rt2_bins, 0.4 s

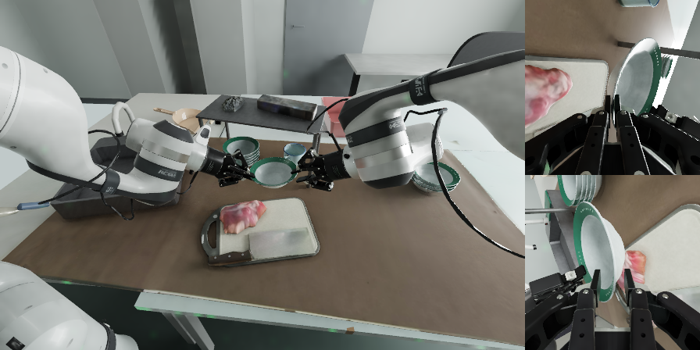R 450 -31 179, 34 72 -60, -26 -54 -80, 29. L 456 116 159, 30 -75 -60, 31 -52 80, 7. Camera -73 3 623, 75 11 -65, 12 -99 -2

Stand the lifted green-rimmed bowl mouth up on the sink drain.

0 126 104 135 126 129 127 168 138 203 127 132 127 152 255
